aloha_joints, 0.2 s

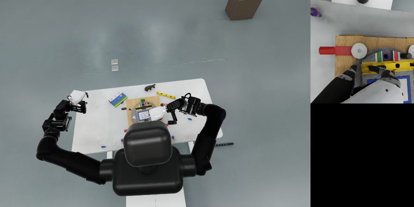R joints 100 -29 -31 85 -103 -25 38, 330 -56 108, -6 12 -99, -12 99 12, 22, tips -3 144 197, -3 169 212, -20 118 166, -41 123 160, -62 131 156. L joints -97 67 34 -67 76 5 -19, 512 415 174, 27 -25 -93, 92 -20 32, 32, tips 13 116 202, 14 168 216, 27 115 170, 49 119 164, 70 124 158. Camera -108 -35 1151, 49 -3 -87, -8 -100 -1
[-1.688, 1.165, 0.592, -1.166, 1.323, 0.082, -0.327, 0.33, 0.013, 0.116, 0.202, 0.014, 0.168, 0.216, 0.027, 0.115, 0.170, 0.049, 0.119, 0.164, 0.070, 0.124, 0.158, 1.745, -0.514, -0.540, 1.477, -1.792, -0.434, 0.660, 0.24, -0.003, 0.144, 0.197, -0.003, 0.169, 0.212, -0.020, 0.118, 0.166, -0.041, 0.123, 0.160, -0.062, 0.131, 0.156]

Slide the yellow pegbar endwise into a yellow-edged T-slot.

[-1.688, 1.165, 0.592, -1.166, 1.323, 0.082, -0.327, 0.32, 0.013, 0.116, 0.202, 0.014, 0.169, 0.216, 0.027, 0.115, 0.170, 0.049, 0.119, 0.164, 0.070, 0.124, 0.158, 1.741, -0.531, -0.546, 1.471, -1.795, -0.444, 0.674, 0.29, -0.003, 0.145, 0.196, -0.003, 0.169, 0.212, -0.019, 0.118, 0.166, -0.041, 0.123, 0.160, -0.062, 0.131, 0.156]
